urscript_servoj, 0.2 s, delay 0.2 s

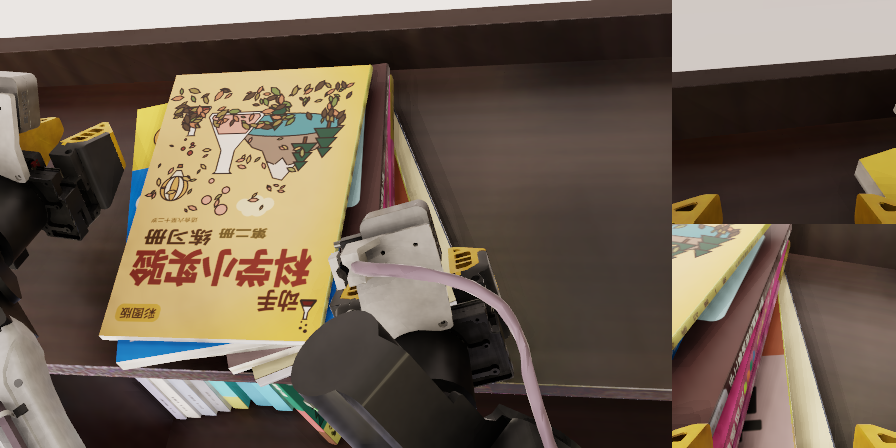R joints 59 117 124 -32 40 17, 376 208 449, 90 27 -34, 29 -96 1, 49. L joints 42 123 135 -39 49 19, 494 506 465, 94 -15 -30, -15 -99 2, 46. Camera 3 -4 1115, 50 33 -80, 17 -94 -29
servoj([1.0340, 2.0479, 2.1607, -0.5663, 0.7009, 0.2890]) # right
rq_move(122) # right
servoj([0.7413, 2.1465, 2.3614, -0.6749, 0.8513, 0.3324]) # left
rq_move(130) # left

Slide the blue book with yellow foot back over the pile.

rq_move(120) # right
servoj([0.7611, 2.1331, 2.3396, -0.7361, 0.8864, 0.4090]) # left
rq_move(129) # left
